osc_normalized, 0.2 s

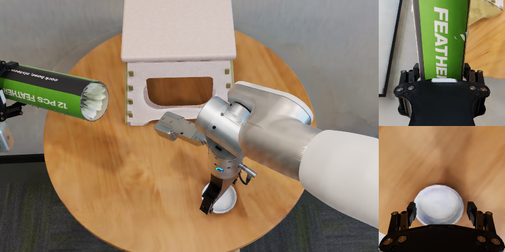R 485 -49 26, 1 0 -100, 79 -62 1, 70. L 634 334 172, 78 -52 -36, -47 -10 -87, 67. Camera 157 4 859, 50 1 -87, 1 -100 -1

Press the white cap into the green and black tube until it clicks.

[-0.001, 0.011, -0.003, 0.007, 0.002, -0.002, -0.88, 0.000, 0.000, 0.000, 0.000, 0.000, 0.000, 0.27]
